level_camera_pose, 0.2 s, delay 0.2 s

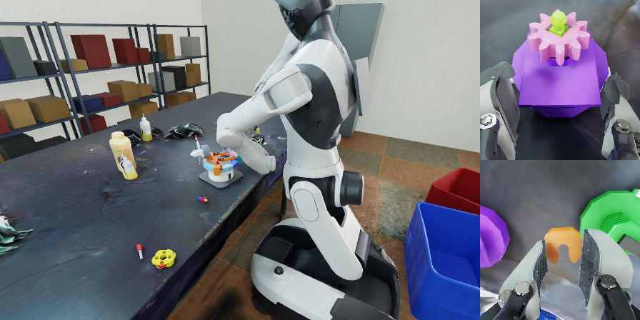R 73 560 1441, -26 97 2, 3 -2 100, 26. L 109 641 1273, -4 25 97, 100 0 4, 65. Camera 684, 0 47 88, 100 0 0
R518640610474597502503498600026 L527660568496525597600500504065

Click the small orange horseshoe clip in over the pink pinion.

R518639593474597502503499600000 L527660568496525597600500504024
